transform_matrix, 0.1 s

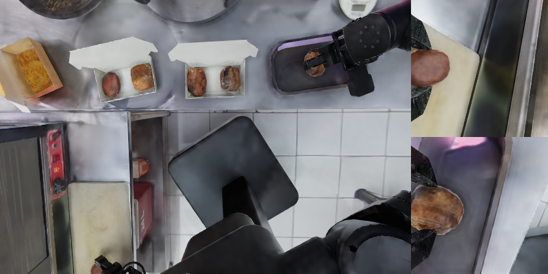R 203 -519 32, 0 0 -100, 18 98 0, 60. L -14 534 29, 16 72 -67, 98 -22 0, 51. Camera 255 -169 875, -7 11 -99, -55 -84 -5
right matrix: -0.983 0.181 0.002 0.203 0.181 0.983 -0.004 -0.519 -0.003 -0.004 -1.000 0.032; gripper: 0.060
left matrix: 0.146 0.976 0.163 -0.014 0.654 -0.219 0.724 0.534 0.743 0.001 -0.670 0.029; gripper: 0.051

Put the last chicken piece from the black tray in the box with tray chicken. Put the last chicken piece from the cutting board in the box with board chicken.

right matrix: -0.983 0.181 0.004 0.203 0.181 0.983 -0.004 -0.519 -0.005 -0.003 -1.000 0.032; gripper: 0.047
left matrix: 0.148 0.976 0.162 -0.014 0.654 -0.219 0.724 0.535 0.742 -0.001 -0.670 0.029; gripper: 0.038
